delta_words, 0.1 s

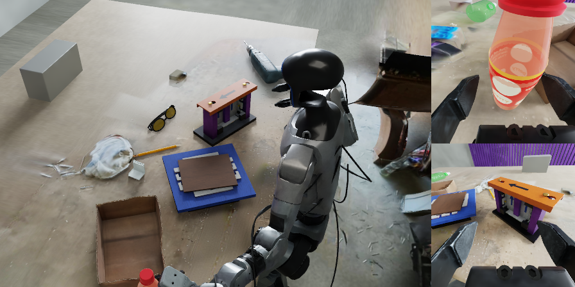R 205 884 1234, -96 26 -2, 0 7 100, 82. L -146 974 559, -91 37 20, 20 -3 98, 82. Camera 1047, 0 66 75, 100 0 0

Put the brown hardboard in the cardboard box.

L right 22 up 8 near 4 tipnear 1 cw 1 tipleft 1 open 1
